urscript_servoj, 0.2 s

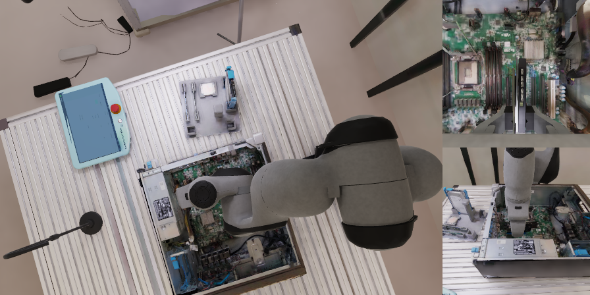R joints 15 13 2 -148 -2 161 -53, 425 130 103, 0 0 -100, 90 44 0, 14. Camera 390 69 1169, 1 -8 -100, -99 -17 0
servoj([0.2589, 0.2307, 0.0348, -2.5766, -0.0266, 2.8046, -0.9272])
rq_move(210)

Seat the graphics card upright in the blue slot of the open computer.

servoj([0.2557, 0.2702, 0.0345, -2.5593, -0.0286, 2.8254, -0.9374])
rq_move(255)
